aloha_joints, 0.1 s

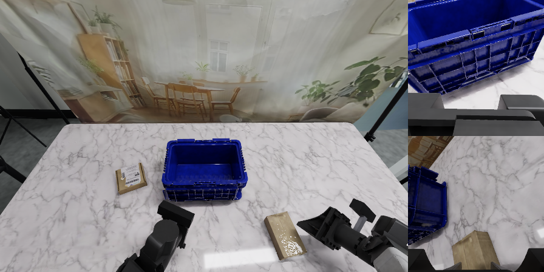R joints -45 91 52 -29 -52 -8, 291 -329 79, 72 40 -57, -12 -73 -67, 41. L joints -33 72 28 13 -13 -3, 303 65 71, 82 -27 -50, -36 -93 -7, 20. Camera 102 -10 715, 68 1 -74, 2 -100 0
[-0.584, 1.263, 0.489, 0.231, -0.227, -0.053, 0.28, -0.787, 1.586, 0.904, -0.500, -0.913, -0.146, 0.55]

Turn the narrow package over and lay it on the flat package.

[-0.689, 1.325, 0.569, 0.168, -0.333, -0.420, 0.28, -0.787, 1.586, 0.904, -0.500, -0.913, -0.146, 0.56]
